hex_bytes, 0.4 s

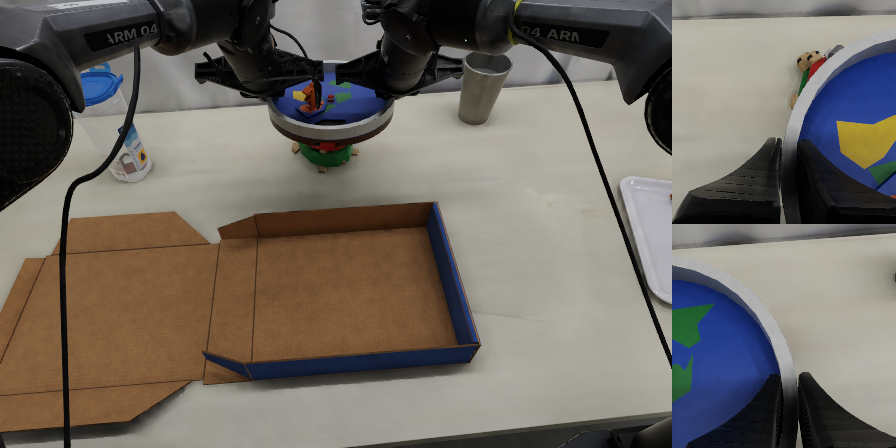R 76 359 539, -1 80 60, 100 0 2, 9. L -103 356 535, 0 82 57, 100 0 1, 9. Camera 548, -1 78 63, 100 2 0

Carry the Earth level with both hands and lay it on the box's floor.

66F83A751866794741FFF5F284370288979D75AFFF
